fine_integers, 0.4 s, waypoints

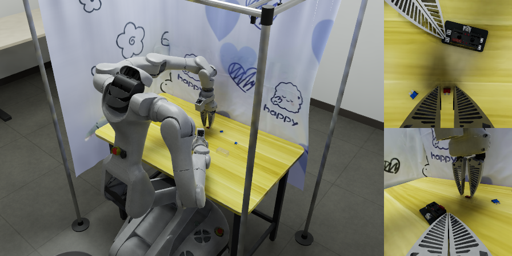R 467 67 19, 68 65 -34, 66 -74 -10, 0. L 595 90 27, 5 1 -100, -6 100 0, 30. Camera -849 -995 1239, 63 53 -56, 64 -77 0
46672,6721,1940,-21227,-7221,-14233,0,59450,8977,2747,-884,30860,85,2987

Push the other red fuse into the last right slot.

46676,6721,1942,-21229,-7217,-14233,0,59288,9051,2573,-809,30874,115,3100
